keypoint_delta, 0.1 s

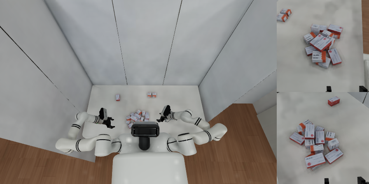R 161 1237 451, -48 84 26, 47 -1 88, 59. L -254 1237 398, 53 84 12, 21 0 -98, 59. Camera 1396, -2 87 50, 100 2 0

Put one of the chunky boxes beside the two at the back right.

R496509510499497500487498492 L500500500499500499499500499
